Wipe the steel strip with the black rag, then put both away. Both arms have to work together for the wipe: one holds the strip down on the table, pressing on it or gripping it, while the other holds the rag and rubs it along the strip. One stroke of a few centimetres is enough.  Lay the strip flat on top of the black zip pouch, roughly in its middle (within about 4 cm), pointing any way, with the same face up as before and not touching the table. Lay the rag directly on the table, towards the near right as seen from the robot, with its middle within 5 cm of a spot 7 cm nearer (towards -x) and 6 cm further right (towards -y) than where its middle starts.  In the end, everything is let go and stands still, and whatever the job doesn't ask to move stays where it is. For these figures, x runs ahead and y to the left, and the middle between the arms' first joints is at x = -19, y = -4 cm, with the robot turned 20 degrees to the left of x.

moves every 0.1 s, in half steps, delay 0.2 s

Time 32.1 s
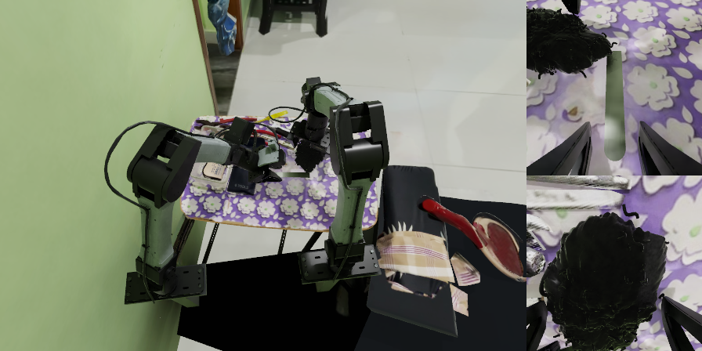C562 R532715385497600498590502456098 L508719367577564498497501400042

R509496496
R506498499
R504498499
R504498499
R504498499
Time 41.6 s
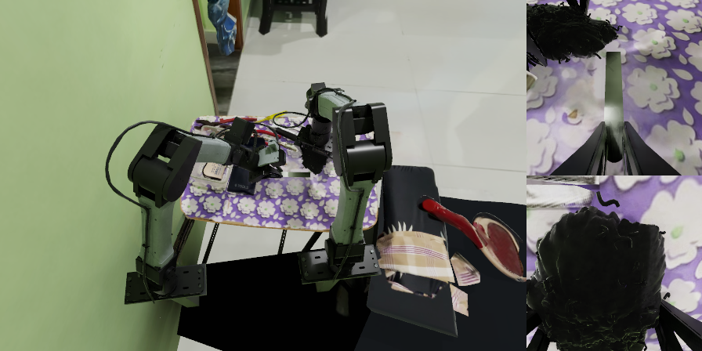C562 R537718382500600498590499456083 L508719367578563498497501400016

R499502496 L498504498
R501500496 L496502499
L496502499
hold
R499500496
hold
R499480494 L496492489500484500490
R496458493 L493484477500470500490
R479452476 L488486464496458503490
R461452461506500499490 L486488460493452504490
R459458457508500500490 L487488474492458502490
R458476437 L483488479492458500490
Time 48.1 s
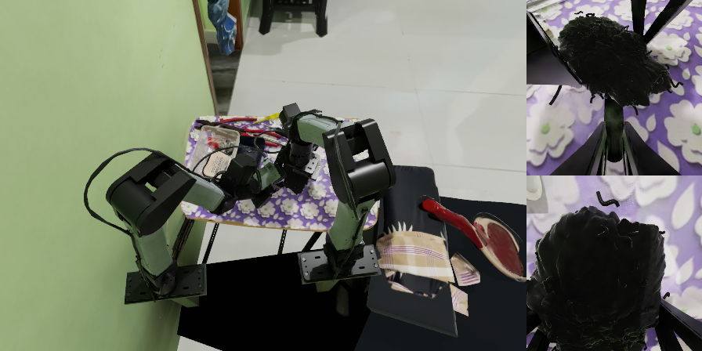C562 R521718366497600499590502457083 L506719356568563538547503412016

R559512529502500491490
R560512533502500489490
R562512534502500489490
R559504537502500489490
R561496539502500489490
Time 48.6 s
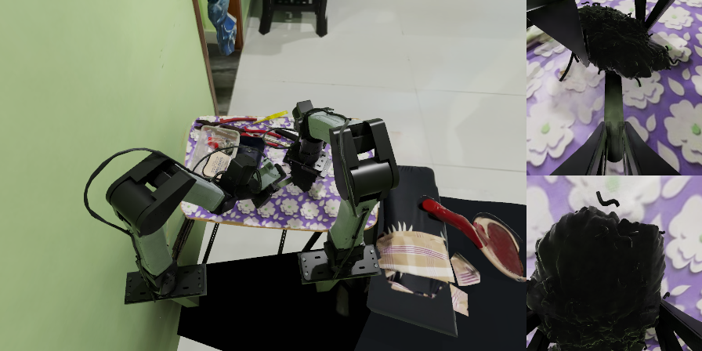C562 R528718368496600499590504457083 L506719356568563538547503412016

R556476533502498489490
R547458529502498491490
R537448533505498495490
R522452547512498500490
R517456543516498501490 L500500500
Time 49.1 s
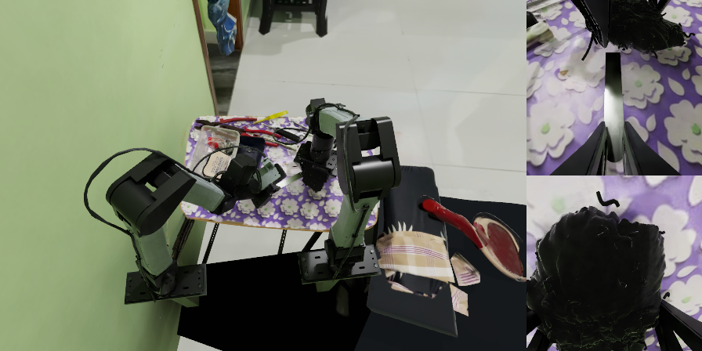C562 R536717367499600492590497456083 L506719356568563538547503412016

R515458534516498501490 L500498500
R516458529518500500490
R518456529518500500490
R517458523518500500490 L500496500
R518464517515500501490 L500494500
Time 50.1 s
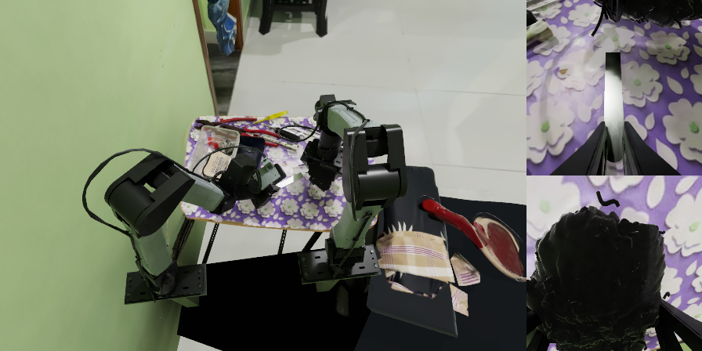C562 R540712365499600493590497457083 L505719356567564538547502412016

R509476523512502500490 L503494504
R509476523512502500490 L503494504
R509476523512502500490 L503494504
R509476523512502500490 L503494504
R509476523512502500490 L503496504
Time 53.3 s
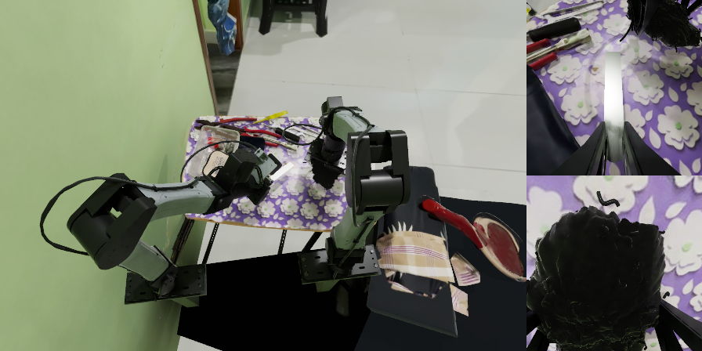C562 R543714368499600503590502457083 L500706355553568551567503425016

R500532471488500500490 L454446556521438485490
R498532472488500500490 L452448555521438483490
R498532472488500500490 L449456551521438483490
R498532472488500500490 L450462547520438486490
R500532471488500500490 L453478540518442488490
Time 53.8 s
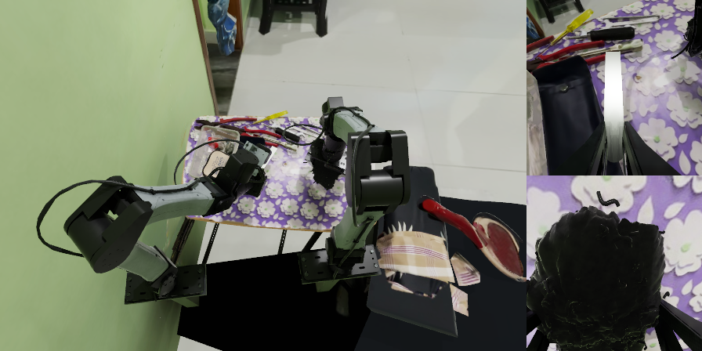C562 R544714368499600503590502457083 L492703363534563569587506451016

R500530471488500500490 L458490535518444488490
R499524476490500500490 L471506526518456488490
R498520482492500500490 L477516519516468489490
R498520482492500500490 L479526508511478492490
R498520482492500500490 L484514503509486494490
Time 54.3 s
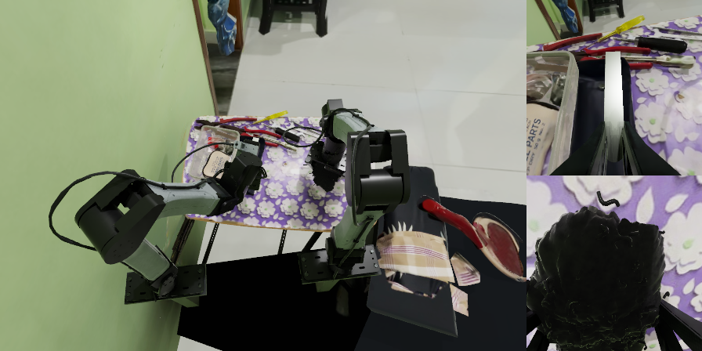C562 R544715367499600501590501457083 L486705368514558580598506479016

R498520482492500500490 L490506502509488494490
R498520482492500500490 L496502503511490494490
R499516486494500501490 L496506503509490494490
R500508492 L498506500509492494490
R499502496 L498500502511492494490
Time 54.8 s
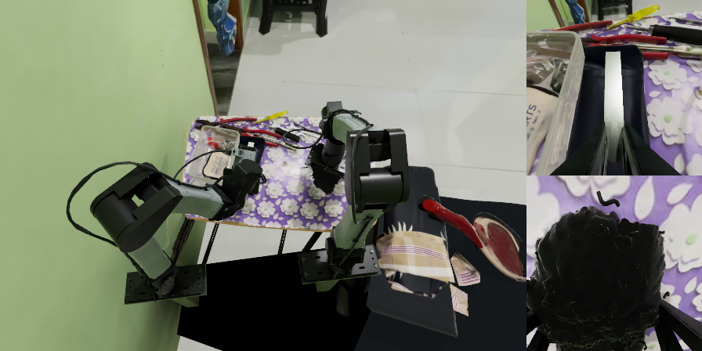C562 R544717365499600499590500457083 L483712368510558581599505484016

L500498502509492494490
L500498502509492494490
L500498502509492494490
L500496500509494494490
L498494498507494496490
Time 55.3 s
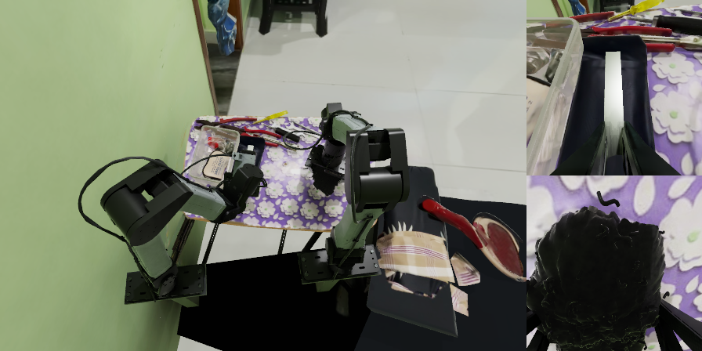C562 R544718364500600498590500457083 L483715368509557582599505486016

L498494498505496497490
L498492498505496497490
L498492498505496497490
L498492500505496497490
L498492500505496497490
L498492500505496497490
L498492500505496497490
L498492500505496497490
L498492500505496497490
L498494500504496497490
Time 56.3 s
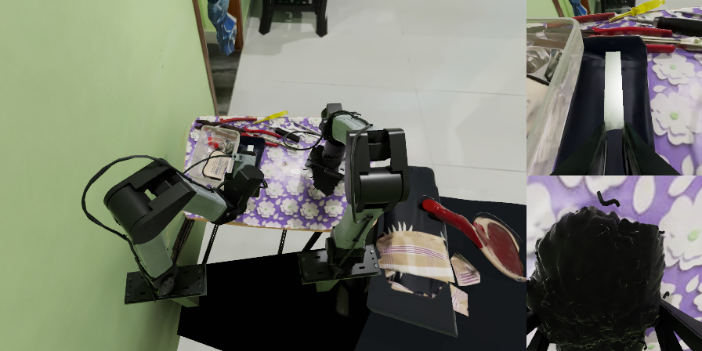C562 R544718364500600498590499457083 L483716368508556583599505487016

L500492502
L502492502
L502492502
L502492502
L501492504
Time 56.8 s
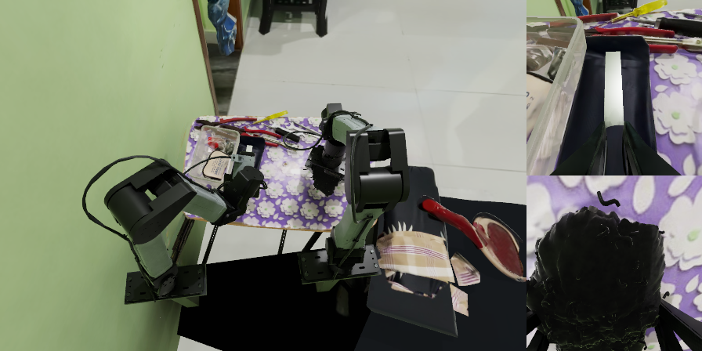C562 R544718364500600498590499457083 L483716368507555583599504488016

L501492504
R500500502500500500515 L503494504504500497514
R500500502500500500515 L502494502504500497513
R500500502500500500513 L500494502502500498511
L500494502
L503494504
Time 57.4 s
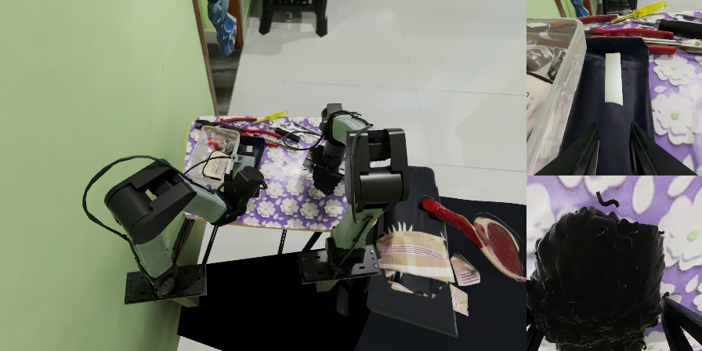C562 R544718364500600498590499457097 L483716368508554584599504489028

L503494504
R498476502 L502472508
R498452502 L502452512
R500414508509500496500 L508410517505500495500
R500380529525500493500 L517374523510500490500
R499374535535500491500 L523360524515500485500
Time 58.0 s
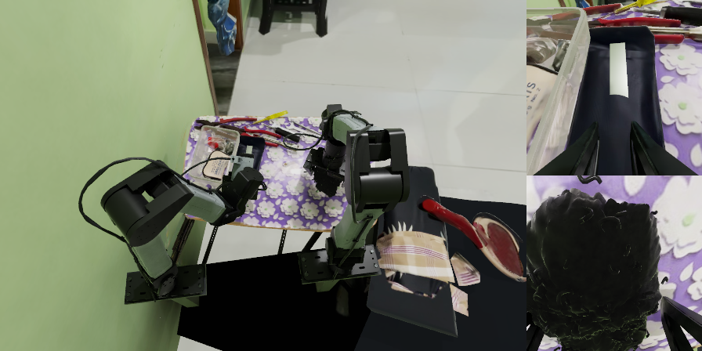C562 R544717361500600493590497457097 L481717366505558581599507488028

R500386531536500486500 L522366518515500485500
R500426520524502489500 L515406515512500487500
R501456516514502491500 L515434515510500490500
R501474514507504494500 L515454515509500492500
R500478512507502494500 L513458514509500492500
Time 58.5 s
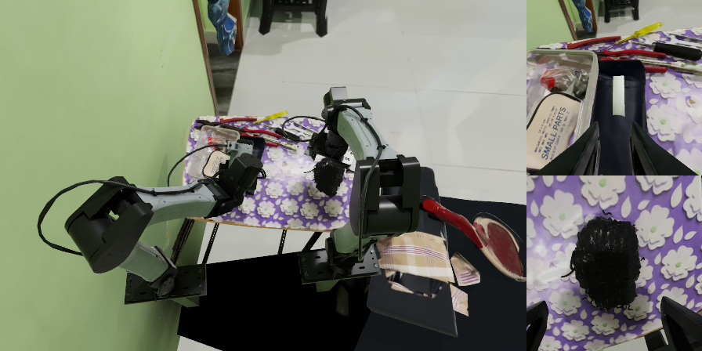C562 R544698364503600508590501457097 L482701366506557582599507488028

R499478515507502496500 L515456515510500490500
R499478515507502496500 L515456515510500490500
R499478515507502496500 L515456515509500492500
R499478515507502496500 L515456515511500492500
R499478515507502496500 L515456515510500490500
R499478515507502496500 L515456515510500490500
R497478515507502496500 L515458515510500490500
R498482511505502497500 L515458515510500490500
R499488506 L515458515509500492500
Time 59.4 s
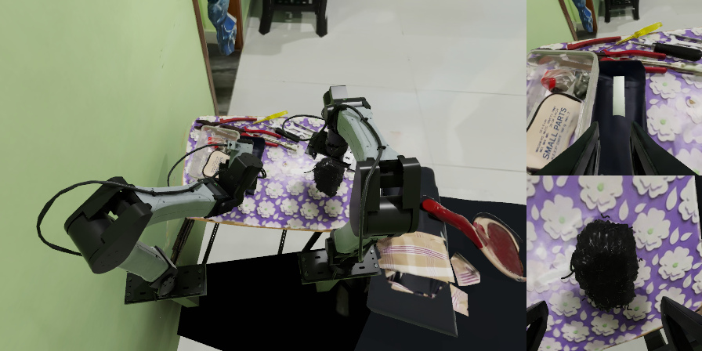C562 R544697364504600509590500457097 L481700366505557582599507489029

R501490504 L515458515509500492500
R499490504 L515458515510500490500
R499492504 L515458513510500490500
R499492504 L515458513509500492500
R499492504 L515458513509500492500
R499492504 L515458515510500490500
R499492504 L513458516510500490500
R498494502 L513458514509500492500
R500496502 L513458514509500492500
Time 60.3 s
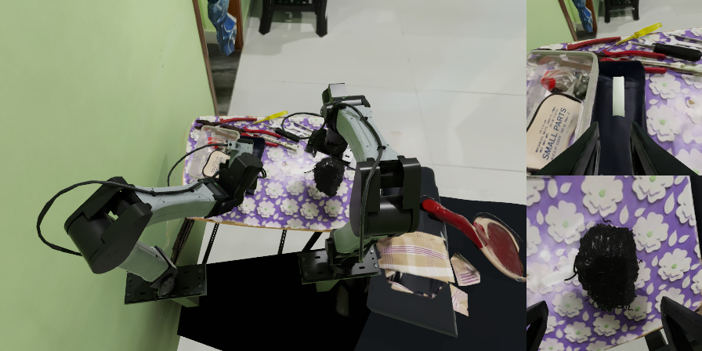C562 R544696365505599510590499456097 L482700366506557582599507488029

L515458515510500490500
L515458515510500490500
L513458514509500492500
L513458514509500492500
L513458514508500490500
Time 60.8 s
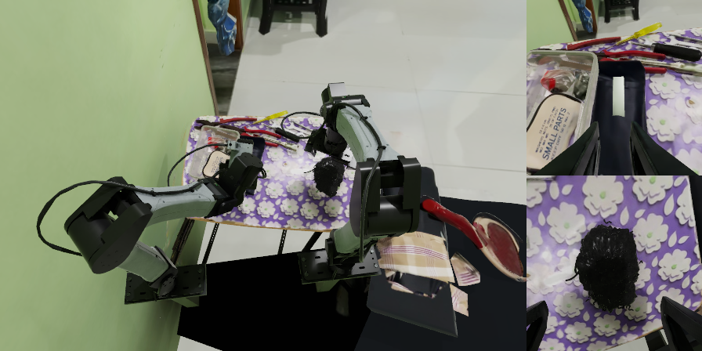C562 R544696365506599510590499456097 L482700366506557582599507488029

R500500500 L500500500500500500500
hold
hold
hold
hold
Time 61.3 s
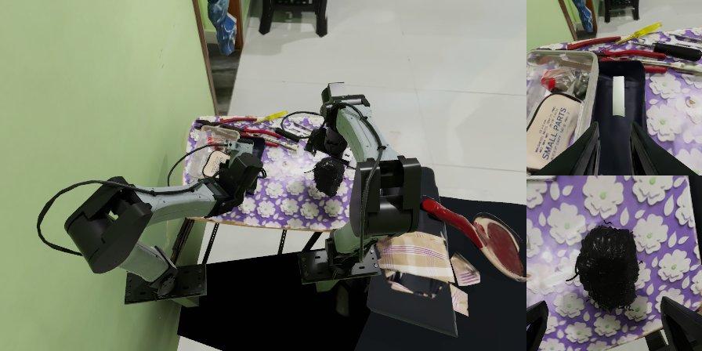C562 R544696365506599510590499456097 L482700366505558582599507488029

hold
hold
hold
hold
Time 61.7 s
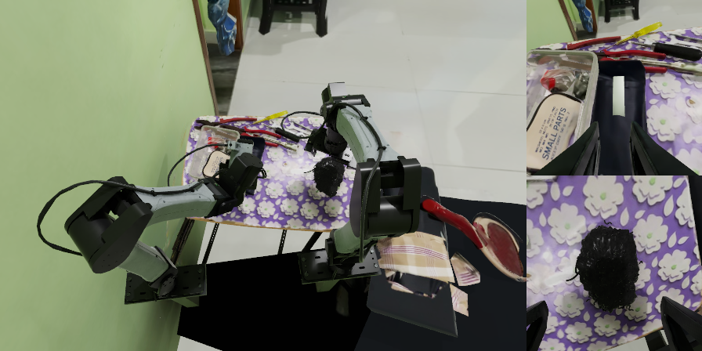C562 R544696365506599510590500456097 L482700366505558582599507488029

hold
hold
hold
hold
hold
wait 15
done
